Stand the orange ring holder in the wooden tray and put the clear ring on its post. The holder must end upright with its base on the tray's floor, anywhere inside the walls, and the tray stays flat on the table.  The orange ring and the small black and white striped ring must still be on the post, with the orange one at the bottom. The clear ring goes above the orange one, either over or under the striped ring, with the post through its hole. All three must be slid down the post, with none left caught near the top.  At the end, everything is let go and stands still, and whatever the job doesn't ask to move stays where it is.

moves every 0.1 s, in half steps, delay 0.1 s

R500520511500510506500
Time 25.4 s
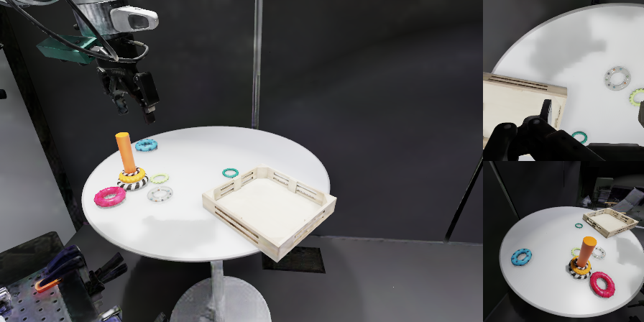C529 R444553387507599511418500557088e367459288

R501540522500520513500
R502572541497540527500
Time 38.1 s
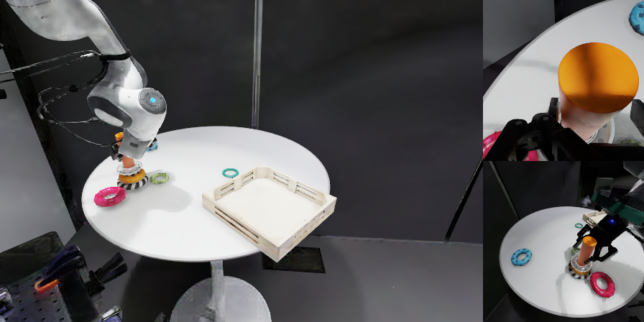C529 R402607456451570551572499570073e405473352

R492462468496492501492
R492480468496492501500
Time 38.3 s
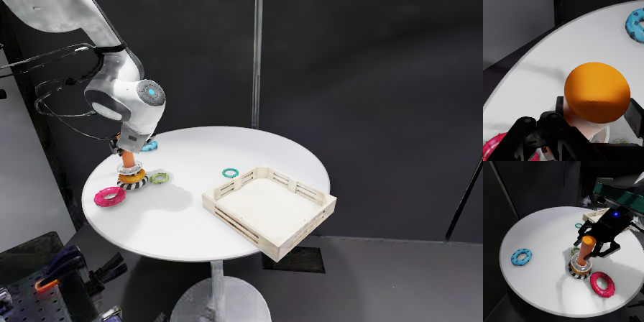C529 R402602456451570551571499570063e403471350

R492490469496494501500
R493494472497494501500
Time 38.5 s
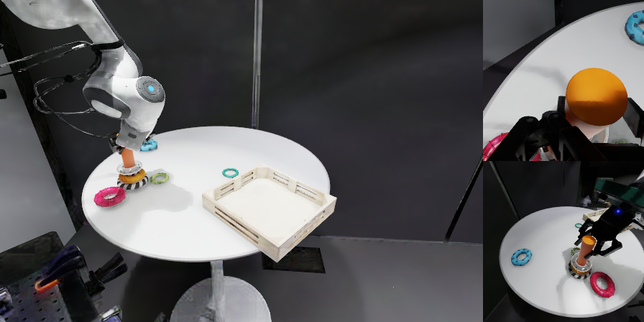C529 R402601455451570551571499570062e403470349

R493494472497494501500
R494494475497494501500
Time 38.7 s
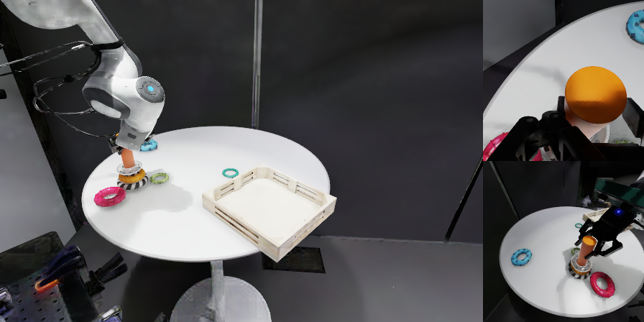C529 R402601455450570551571499570062e403470349

R495494477497494501500
R497494484
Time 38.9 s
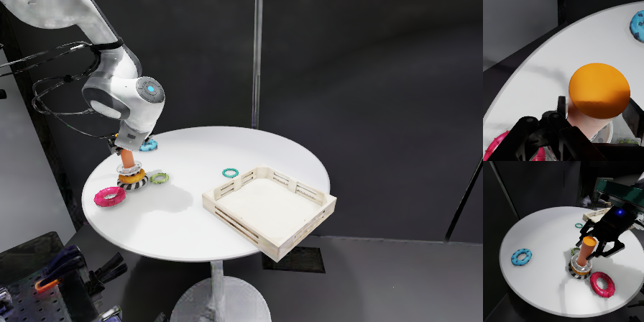C529 R402601453450571550570500571062e403469348

R499494491
R499498497
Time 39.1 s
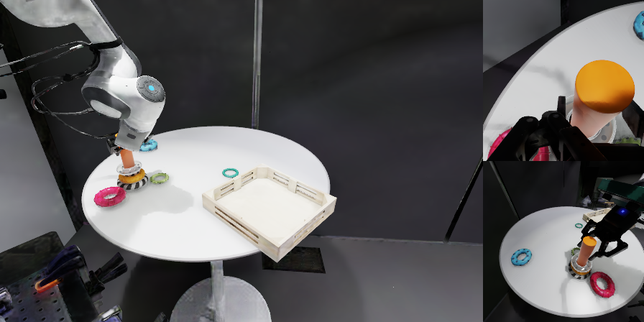C529 R401601452449571549569501572062e402469347

hold
hold
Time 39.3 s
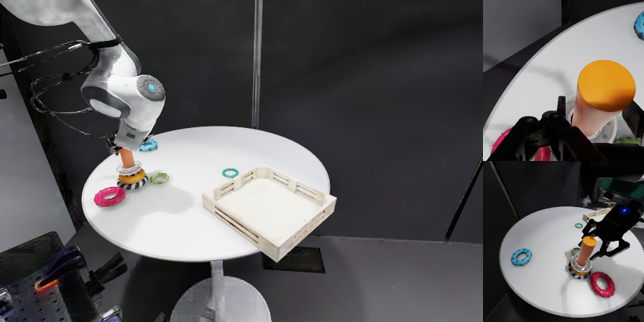C529 R401600451449571549569501572062e402468347

R499504502
R499502504
R499502504
R499502504
R499502504
R499502504
R501502504
R501502503
R501502503
R503502503
R501504503501500498460
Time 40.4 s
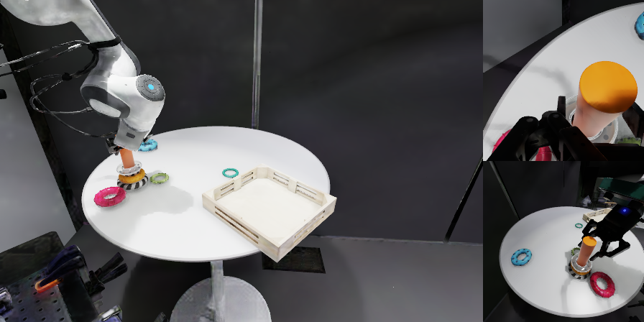C529 R401600451448571549569501572062e402468347

R499504502501500498460
R499504502501500498460
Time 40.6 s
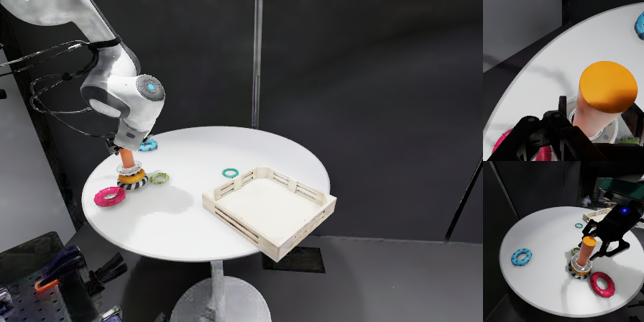C529 R401600451448571549569501572054e402468347

R499506502501500498460
R501484503501500498460
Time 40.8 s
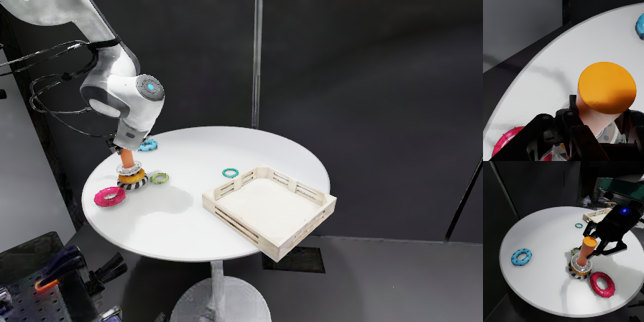C529 R401600451448571548569501572040e402468347

R504462501501500498461
R504426501500502500461
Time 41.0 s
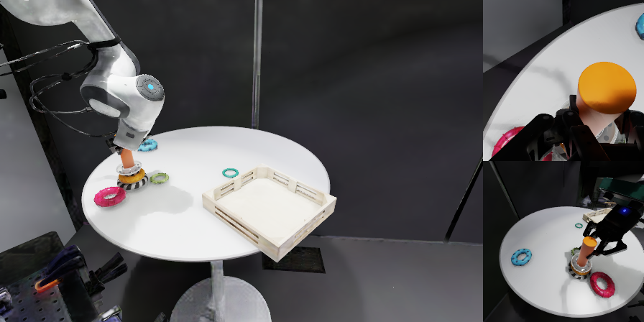C529 R401600451448571548569501573039e402468347

R502392501
R500378500
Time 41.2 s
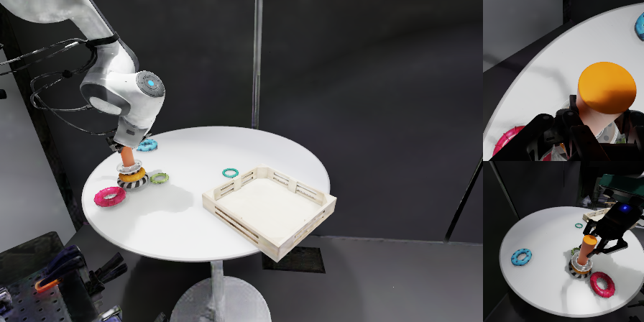C529 R401597452449571548569501572039e401467345

R498380495
R496416488
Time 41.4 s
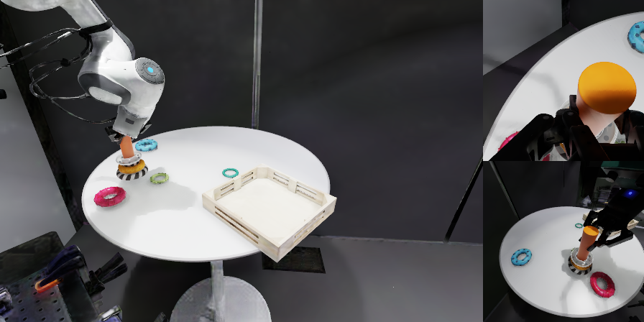C529 R402589453449571548569501572039e399465342

R493450483
R494478481
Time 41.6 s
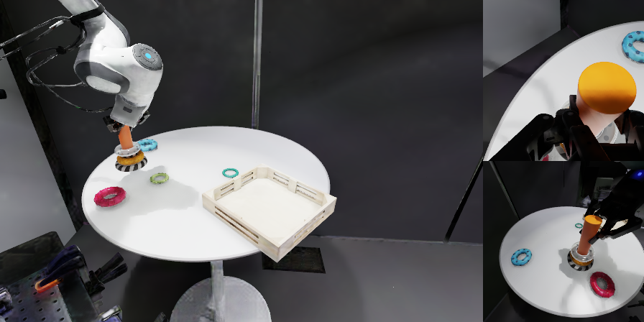C529 R402583454449571549570500572039e397463338

R495490483
R497492486
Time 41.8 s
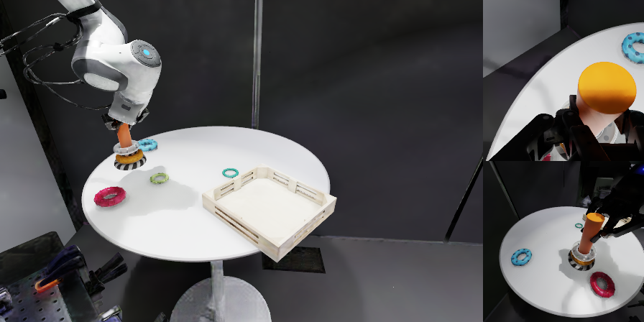C529 R402582453449571549570501572039e396462337

R497490490
R496488492
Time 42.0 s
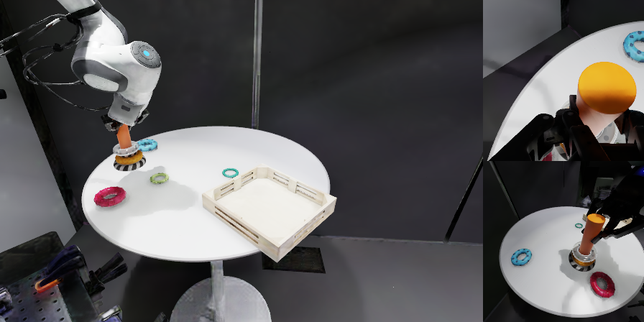C529 R401582452449571549570501572039e396462337

R498488495
R498490495
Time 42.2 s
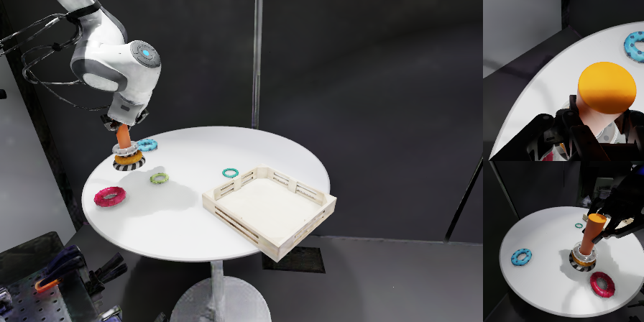C529 R401582452449571549569501572039e395462336

R499494497
hold
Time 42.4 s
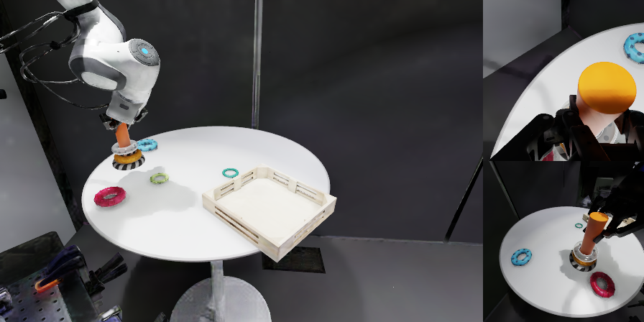C529 R401581451449571549569501572039e395461336

hold
R501504503
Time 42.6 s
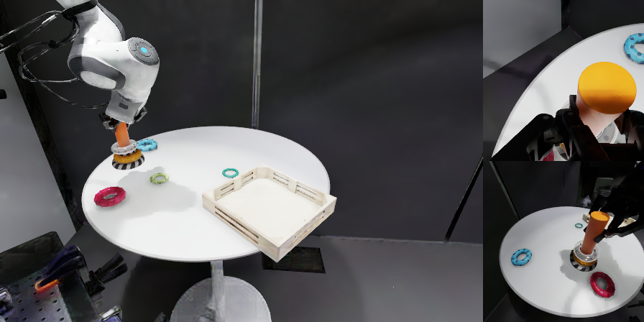C529 R401580451449571549569501572039e395461335

R501504503
R501504503
R501502503
R501502503
R501502503
R501502503
R522502497
R541500491
R580498478500502500490
